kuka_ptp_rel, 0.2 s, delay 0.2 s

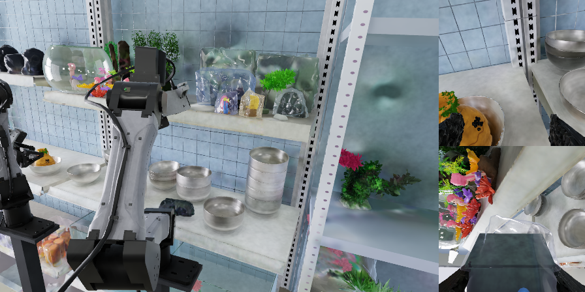R joints 19 20 69 -64 -14 66, 99 -149 369, 80 54 -27, -3 -41 -91, 46. L joints 72 93 37 -3 79 68, 243 438 124, 96 -22 -16, -24 -96 -16, 64. Camera -476 -515 507, 91 27 -31, 30 -95 5

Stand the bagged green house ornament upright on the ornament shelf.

R: PTP_REL {A1 -0.65, A2 7.87, A3 7.71, A4 1.55, A5 8.86, A6 -12.73}
R: GRIP(0.0)
L: PTP_REL {A1 -0.23, A2 2.45, A3 1.79, A4 1.70, A5 -0.33, A6 -2.74}
L: GRIP(65.0)
